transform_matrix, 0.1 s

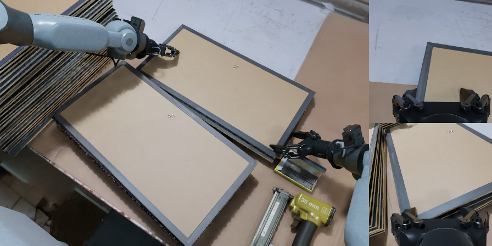R 646 -269 52, 17 70 -70, 90 -40 -18, 89. L 773 244 53, 72 -8 -69, 3 -99 14, 89. Camera 178 -203 823, 41 25 -88, 54 -84 0
right matrix: 0.403 0.899 0.172 0.646 0.594 -0.400 0.698 -0.269 0.696 -0.179 -0.695 0.052; gripper: 0.089
left matrix: 0.697 0.035 0.716 0.773 0.127 -0.989 -0.076 0.244 0.705 0.144 -0.694 0.053; gripper: 0.089

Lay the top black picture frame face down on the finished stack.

right matrix: 0.401 0.900 0.171 0.645 0.595 -0.398 0.698 -0.273 0.696 -0.178 -0.695 0.051
left matrix: 0.699 0.033 0.715 0.772 0.126 -0.989 -0.078 0.245 0.704 0.145 -0.695 0.052
